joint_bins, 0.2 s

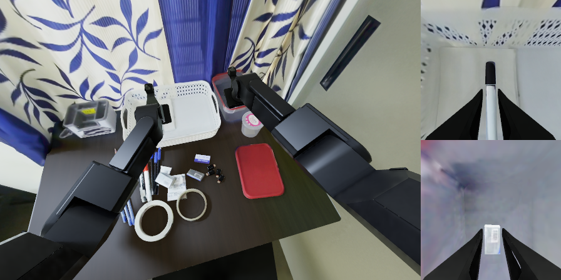R joints -43 4 42 -52 -31 -11 63, 702 -69 25, 36 11 -93, 30 -95 0, 34. L joints 21 -14 -25 78 19 33 -55, 635 225 23, 59 12 -80, 21 -98 0, 27. Torso joints 63. Base. Camera 220 24 553, 50 0 -86, 0 -100 0

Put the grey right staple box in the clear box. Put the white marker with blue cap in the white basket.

128 129 128 118 128 124 144 86 128 128 128 135 125 131 115 70 128 128 128 128
